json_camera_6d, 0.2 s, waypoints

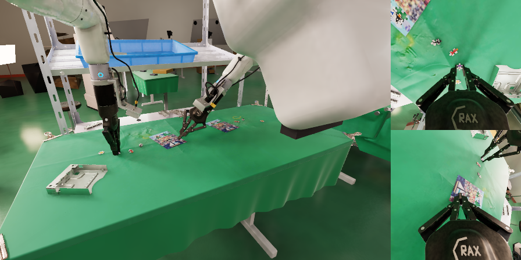R -63 30 825, -64 77 0, -76 -63 17, 0. L -291 77 737, 2 91 41, 3 41 -91, 18. Camera 381, 0 -92 -40
{"right": {"position": [-0.063, 0.030, 0.825], "rotation": [-0.135, -0.111, -0.985, -0.759, -0.628, 0.175], "gripper": 0.000}, "left": {"position": [-0.291, 0.077, 0.737], "rotation": [0.999, -0.026, 0.020, 0.029, 0.409, -0.912], "gripper": 0.018}}

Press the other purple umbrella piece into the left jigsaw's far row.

{"right": {"position": [-0.063, 0.030, 0.826], "rotation": [-0.135, -0.111, -0.985, -0.759, -0.627, 0.174], "gripper": 0.000}, "left": {"position": [-0.292, 0.077, 0.736], "rotation": [0.999, -0.027, 0.025, 0.034, 0.408, -0.912], "gripper": 0.015}}
